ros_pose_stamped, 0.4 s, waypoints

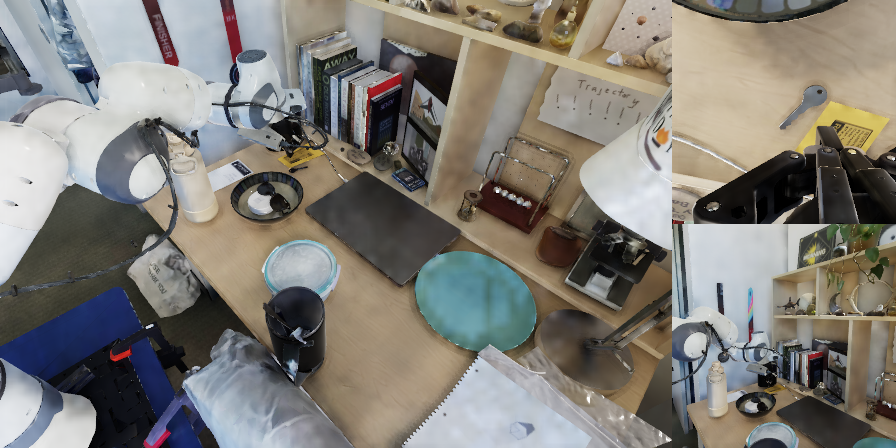R 769 357 72, 27 10 -96, -34 94 0, 0. Camera 273 -454 744, 44 53 -72, 77 -64 0
pose: {position: {x: 0.7690, y: 0.3568, z: 0.0721}, orientation: {x: -0.170, y: 0.975, z: 0.024, w: 0.140}}
gripper: {position: 0.0005}

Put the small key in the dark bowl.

pose: {position: {x: 0.7686, y: 0.3572, z: 0.0722}, orientation: {x: -0.172, y: 0.975, z: 0.026, w: 0.140}}
gripper: {position: 0.0400}
